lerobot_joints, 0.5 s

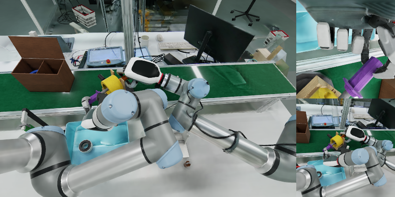R joints 47 -46 83 -164 -95 -118, 643 121 270, 8 71 -70, 56 55 62, 23, tips 27 93 188, 30 133 192, 32 113 125, 3 132 142, -23 143 118. L joints -20 -158 -93 138 82 -112, 492 260 273, 82 57 -8, -6 -6 -100, 26, tips -19 98 192, -22 138 198, -19 114 125, -3 124 104, 16 127 84. Camera 154 25 818, 56 -4 -83, 1 -100 6
{"right_j1.pos": 46.9, "right_j2.pos": -46.3, "right_j3.pos": 82.9, "right_j4.pos": -164.4, "right_j5.pos": -95.5, "right_j6.pos": -118.3, "right_grip.pos": 24, "right_thumb_x.pos": 27.3, "right_thumb_y.pos": 93.4, "right_thumb_z.pos": 188.0, "right_index_x.pos": 29.5, "right_index_y.pos": 132.7, "right_index_z.pos": 191.7, "right_middle_x.pos": 32.4, "right_middle_y.pos": 113.4, "right_middle_z.pos": 124.6, "right_ring_x.pos": 2.7, "right_ring_y.pos": 131.5, "right_ring_z.pos": 142.4, "right_little_x.pos": -22.7, "right_little_y.pos": 143.1, "right_little_z.pos": 118.5, "left_j1.pos": -19.6, "left_j2.pos": -158.2, "left_j3.pos": -92.9, "left_j4.pos": 138.0, "left_j5.pos": 81.9, "left_j6.pos": -112.4, "left_grip.pos": 27, "left_thumb_x.pos": -18.7, "left_thumb_y.pos": 98.4, "left_thumb_z.pos": 191.5, "left_index_x.pos": -21.8, "left_index_y.pos": 137.6, "left_index_z.pos": 197.5, "left_middle_x.pos": -18.6, "left_middle_y.pos": 114.2, "left_middle_z.pos": 124.5, "left_ring_x.pos": -2.7, "left_ring_y.pos": 123.7, "left_ring_z.pos": 104.2, "left_little_x.pos": 16.3, "left_little_y.pos": 127.3, "left_little_z.pos": 83.8}

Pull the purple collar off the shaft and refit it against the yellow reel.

{"right_j1.pos": 46.9, "right_j2.pos": -46.3, "right_j3.pos": 82.9, "right_j4.pos": -164.3, "right_j5.pos": -95.5, "right_j6.pos": -118.3, "right_grip.pos": 0, "right_thumb_x.pos": 27.6, "right_thumb_y.pos": 92.9, "right_thumb_z.pos": 188.4, "right_index_x.pos": 29.4, "right_index_y.pos": 132.5, "right_index_z.pos": 191.6, "right_middle_x.pos": 32.4, "right_middle_y.pos": 113.4, "right_middle_z.pos": 124.7, "right_ring_x.pos": 2.7, "right_ring_y.pos": 131.5, "right_ring_z.pos": 142.4, "right_little_x.pos": -22.7, "right_little_y.pos": 143.0, "right_little_z.pos": 118.4, "left_j1.pos": -20.9, "left_j2.pos": -161.2, "left_j3.pos": -87.7, "left_j4.pos": 135.5, "left_j5.pos": 82.5, "left_j6.pos": -111.1, "left_grip.pos": 0, "left_thumb_x.pos": -19.1, "left_thumb_y.pos": 97.7, "left_thumb_z.pos": 192.1, "left_index_x.pos": -21.6, "left_index_y.pos": 137.3, "left_index_z.pos": 197.3, "left_middle_x.pos": -18.6, "left_middle_y.pos": 114.2, "left_middle_z.pos": 124.6, "left_ring_x.pos": -2.7, "left_ring_y.pos": 123.7, "left_ring_z.pos": 104.2, "left_little_x.pos": 16.3, "left_little_y.pos": 127.3, "left_little_z.pos": 83.8}
